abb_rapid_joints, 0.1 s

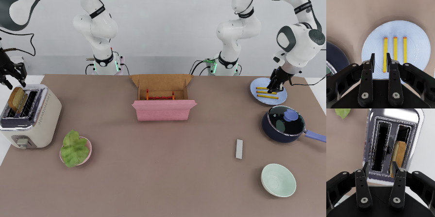R joints -17 -7 -9 -110 3 107 -37, 496 -612 270, 8 5 -100, 22 -98 -3, 48. L joints 6 -23 12 -150 4 121 116, 345 536 94, -9 -6 -99, -98 16 7, 26. Camera 1052 -32 900, -58 1 -81, 0 100 2
T_ROB_R: MoveAbsJ [-16.5,-6.7,-9.0,-110.4,3.4,106.8,-37.2], vmax, fine, tool0;
T_ROB_R: g_MoveTo 48.1;
T_ROB_L: MoveAbsJ [5.5,-23.3,11.7,-150.0,3.6,120.8,116.2], vmax, fine, tool0;
T_ROB_L: g_MoveTo 26.1;

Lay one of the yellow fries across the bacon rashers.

T_ROB_R: MoveAbsJ [-17.3,-3.7,-9.0,-106.6,-0.5,104.7,-31.0], vmax, fine, tool0;
T_ROB_L: MoveAbsJ [6.9,-25.1,12.9,-154.6,6.0,127.6,117.9], vmax, fine, tool0;
T_ROB_L: g_MoveTo 25.7;
